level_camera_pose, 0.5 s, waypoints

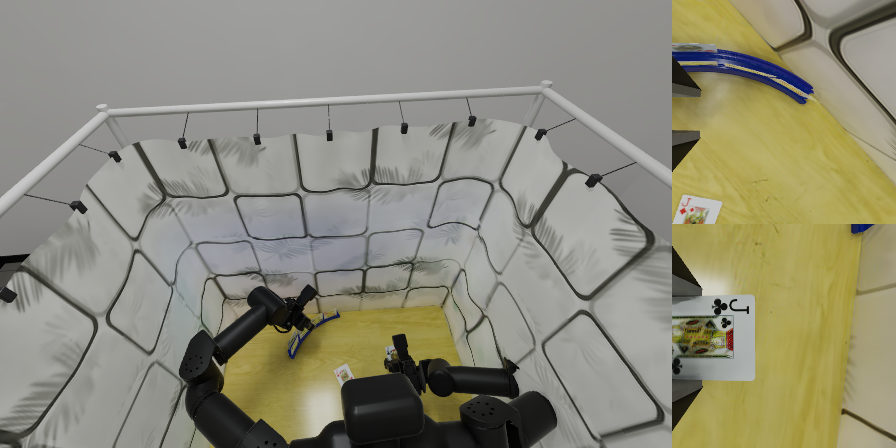R 200 1202 414, -7 83 56, 98 -4 18, 62. L -142 1127 529, 35 92 18, 71 -13 -69, 26. Camera 1297, -2 72 70, 100 3 0
R550800353493583556598496518062 L464782382535592518571487431026

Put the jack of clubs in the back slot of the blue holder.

R538795352483572568592487536057 L479780372560579512559467426028
